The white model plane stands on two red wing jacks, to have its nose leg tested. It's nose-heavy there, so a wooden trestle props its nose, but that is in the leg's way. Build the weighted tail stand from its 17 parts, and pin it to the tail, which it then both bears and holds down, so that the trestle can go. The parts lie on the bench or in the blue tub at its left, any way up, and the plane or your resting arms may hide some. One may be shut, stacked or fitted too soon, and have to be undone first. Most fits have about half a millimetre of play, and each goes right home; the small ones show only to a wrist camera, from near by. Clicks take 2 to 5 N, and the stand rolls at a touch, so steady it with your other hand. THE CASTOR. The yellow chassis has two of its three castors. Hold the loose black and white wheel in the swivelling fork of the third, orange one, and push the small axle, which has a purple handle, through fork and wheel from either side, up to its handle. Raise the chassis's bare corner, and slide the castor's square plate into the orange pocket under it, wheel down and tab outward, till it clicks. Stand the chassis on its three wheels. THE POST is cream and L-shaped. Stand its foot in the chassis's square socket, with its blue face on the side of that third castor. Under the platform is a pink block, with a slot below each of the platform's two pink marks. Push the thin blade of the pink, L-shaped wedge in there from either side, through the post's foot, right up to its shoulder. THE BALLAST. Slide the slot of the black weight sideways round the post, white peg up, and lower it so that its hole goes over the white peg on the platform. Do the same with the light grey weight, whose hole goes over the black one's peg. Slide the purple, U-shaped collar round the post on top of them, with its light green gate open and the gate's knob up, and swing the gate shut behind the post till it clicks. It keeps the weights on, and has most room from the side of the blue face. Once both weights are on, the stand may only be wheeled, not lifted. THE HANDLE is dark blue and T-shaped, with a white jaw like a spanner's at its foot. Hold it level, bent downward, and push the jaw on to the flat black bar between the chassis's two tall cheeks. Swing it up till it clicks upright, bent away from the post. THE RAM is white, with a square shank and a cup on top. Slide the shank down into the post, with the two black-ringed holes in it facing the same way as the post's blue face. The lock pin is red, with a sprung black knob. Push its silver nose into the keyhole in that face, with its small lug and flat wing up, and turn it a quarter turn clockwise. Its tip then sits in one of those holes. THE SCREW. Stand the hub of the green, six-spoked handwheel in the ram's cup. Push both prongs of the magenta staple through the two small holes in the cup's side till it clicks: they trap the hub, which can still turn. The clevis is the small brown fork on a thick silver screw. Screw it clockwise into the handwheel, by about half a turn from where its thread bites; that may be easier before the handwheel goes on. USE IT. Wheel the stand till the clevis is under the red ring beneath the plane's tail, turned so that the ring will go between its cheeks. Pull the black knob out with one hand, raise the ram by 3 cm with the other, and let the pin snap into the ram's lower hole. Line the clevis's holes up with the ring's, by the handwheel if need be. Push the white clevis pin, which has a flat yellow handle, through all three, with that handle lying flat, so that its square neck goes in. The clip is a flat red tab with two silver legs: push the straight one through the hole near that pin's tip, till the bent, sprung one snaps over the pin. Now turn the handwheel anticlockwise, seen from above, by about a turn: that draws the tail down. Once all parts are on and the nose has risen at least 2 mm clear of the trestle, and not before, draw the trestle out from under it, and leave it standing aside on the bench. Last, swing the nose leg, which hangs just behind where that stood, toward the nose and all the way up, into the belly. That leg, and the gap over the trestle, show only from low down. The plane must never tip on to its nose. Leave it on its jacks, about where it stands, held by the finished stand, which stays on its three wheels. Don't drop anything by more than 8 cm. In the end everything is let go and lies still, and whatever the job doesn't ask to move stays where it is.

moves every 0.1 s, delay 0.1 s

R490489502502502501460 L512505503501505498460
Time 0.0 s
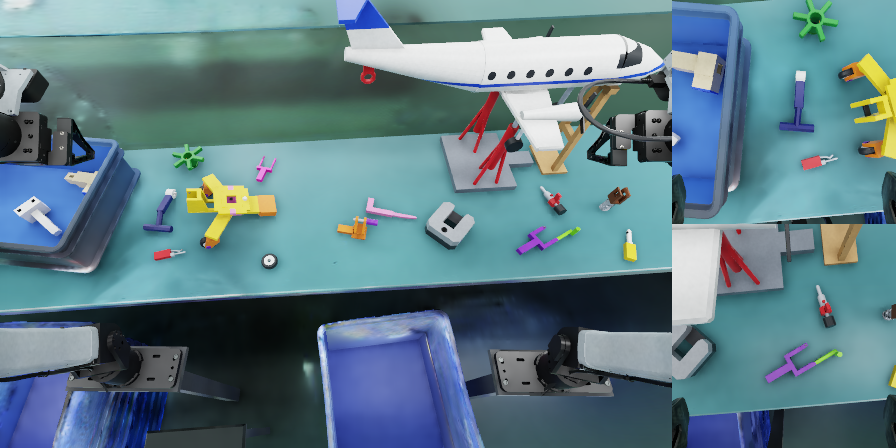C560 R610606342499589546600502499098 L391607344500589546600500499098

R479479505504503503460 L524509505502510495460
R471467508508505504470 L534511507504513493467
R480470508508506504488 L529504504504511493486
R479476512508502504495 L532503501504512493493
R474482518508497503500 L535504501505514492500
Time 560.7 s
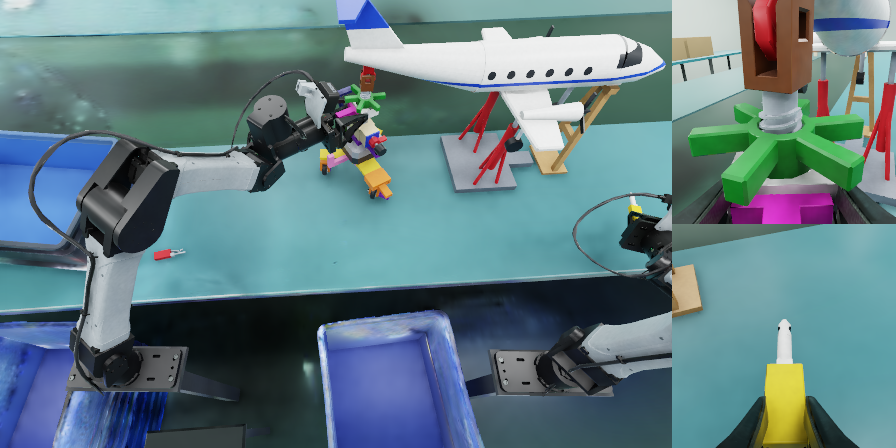C560 R658658349526544586596498472020 L513627391587494548548503413048

R483423531506499491490
R478421525507499491490
R475419520508499491490
R471420515509499492490
R468418511511498492490
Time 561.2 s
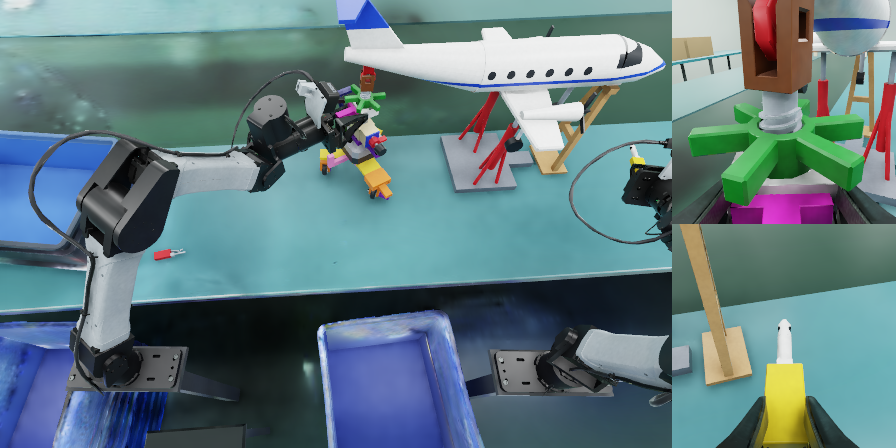C560 R646634361524541588597492478020 L513627391587494548548503413048

R464420508513497492490
R460422506514496493490
R455428505514494494490
R452433505514493495490
R456444504512493497490
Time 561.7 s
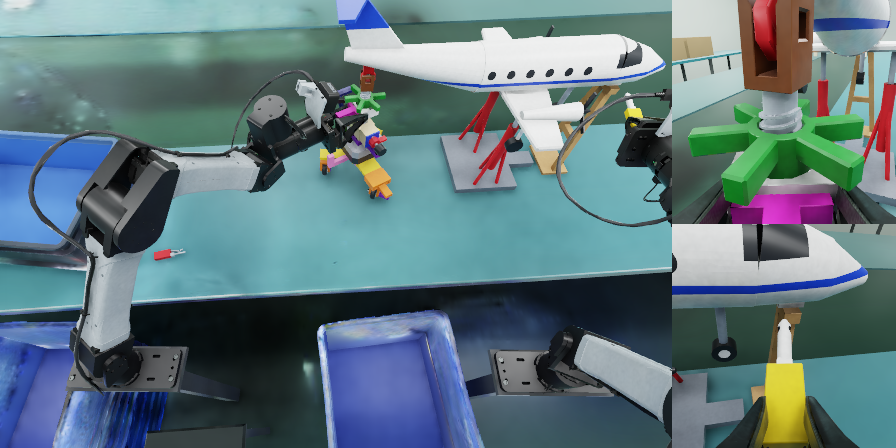C560 R627609366516529594598486487020 L513627391587494548548503413048

R461454503511494499490
R465460502510495500490
R477468499509497500490
R476467499509498501490
R471467500509497502490
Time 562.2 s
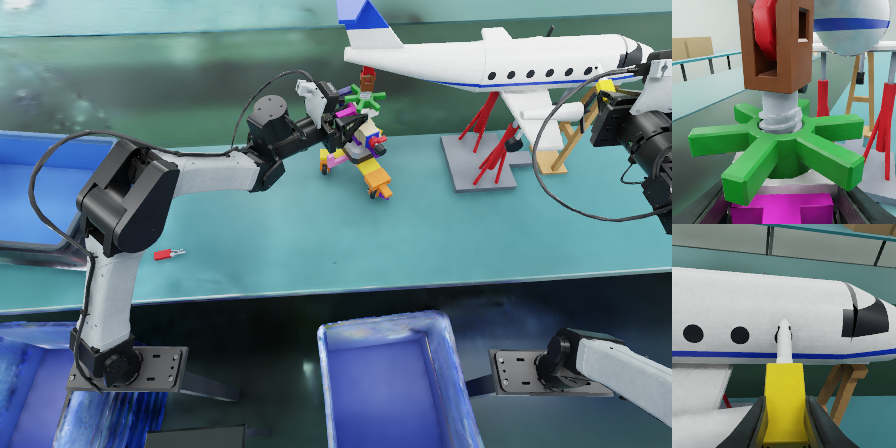C560 R611600370506522597599486497020 L513627391587494548548503413048

R463465502510495502490
R476469500509497502490
R476475500508498502490
R471479500507498503490
R462480501507497504490
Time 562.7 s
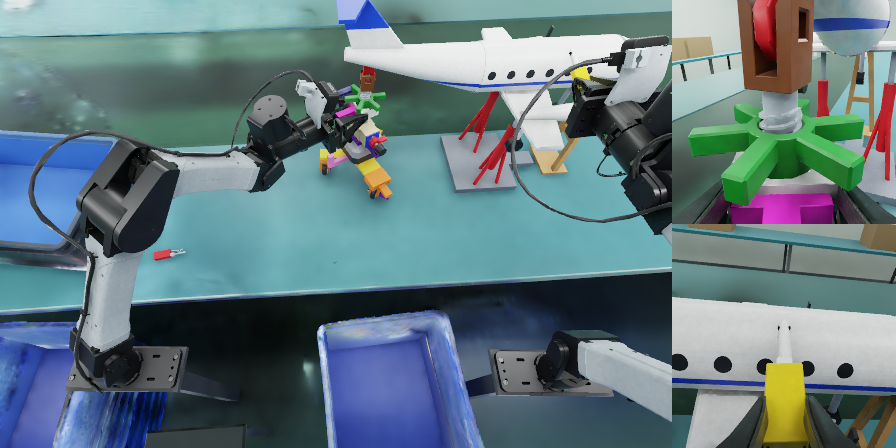C560 R596595371498516599599487504020 L513627391587494548548503413048

R476482500506499504490
R477484498505500504490
R473483496505499504490
R463484495505497505490
R475484496505499504490
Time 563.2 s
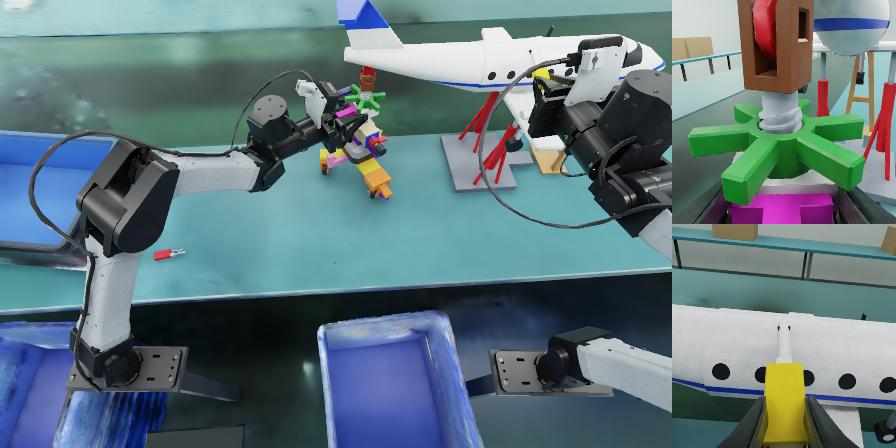C560 R580595371491514599599490511020 L513627391587494548548503413048

R476485494505499505490
R473485493504498506490
R465488491503497507490
R475488494503498506490
R476487493503499506490
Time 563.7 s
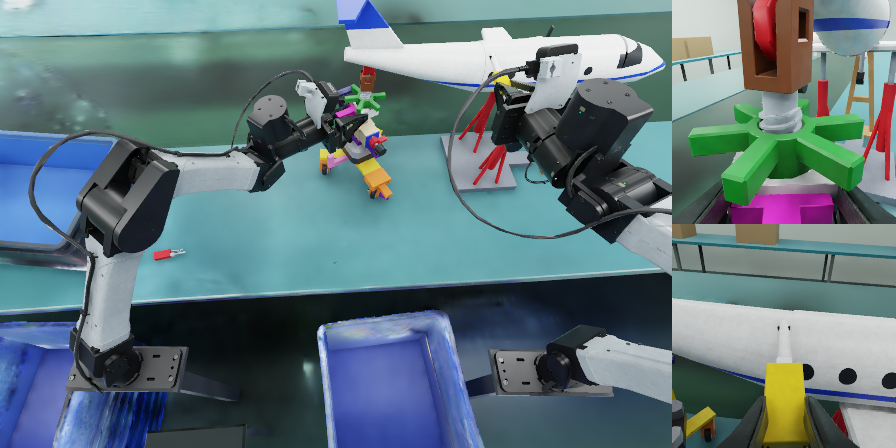C560 R565596369483513598598494518020 L513627391587494548548503413048

R473488492502499507490
R465489491500497508490
R476487494501499507490
R477489494500500507490
R473492494498501507490
